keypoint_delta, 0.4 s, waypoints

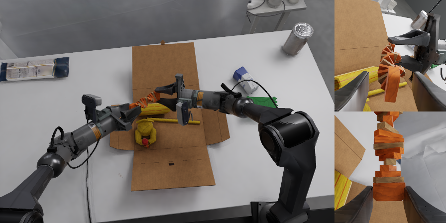R -46 734 410, -94 24 26, -7 -85 53, 33. L -131 697 342, 69 32 65, 70 -51 -49, 45. Camera 875, -3 90 43, 100 3 0

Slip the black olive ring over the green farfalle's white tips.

R499499497499476520504532486 L467494463492500515478499514
